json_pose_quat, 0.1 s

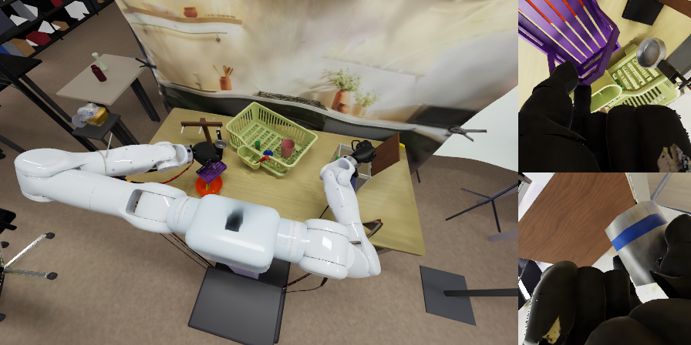R 526 -435 271, 62 -26 -74, -50 61 -62, 53, tips -2 -102 212, 1 -180 197, -4 -126 111, 10 -126 101, 20 -115 89. L 329 250 234, -12 -23 -97, 88 -47 0, 7, tips 19 147 190, 21 157 180, -1 135 104, 16 126 89, 28 121 85. Camera -138 -92 1042, 50 12 -86, 24 -97 0
{"right": {"position": [0.526, -0.435, 0.271], "rotation": [0.249, -0.362, 0.860, -0.257], "gripper": 0.053, "thumb": [-0.002, -0.102, 0.212], "index": [0.001, -0.180, 0.197], "middle": [-0.004, -0.126, 0.111], "ring": [0.010, -0.126, 0.101], "little": [0.020, -0.115, 0.089]}, "left": {"position": [0.329, 0.250, 0.234], "rotation": [0.068, 0.851, 0.508, -0.113], "gripper": 0.007, "thumb": [0.019, 0.147, 0.190], "index": [0.021, 0.157, 0.180], "middle": [-0.001, 0.135, 0.104], "ring": [0.016, 0.126, 0.089], "little": [0.028, 0.121, 0.085]}}

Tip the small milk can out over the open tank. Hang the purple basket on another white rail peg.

{"right": {"position": [0.525, -0.435, 0.269], "rotation": [0.287, -0.344, 0.866, -0.221], "gripper": 0.009, "thumb": [-0.002, -0.103, 0.212]}, "left": {"position": [0.333, 0.276, 0.242], "rotation": [0.070, 0.824, 0.552, -0.108], "gripper": 0.000}}
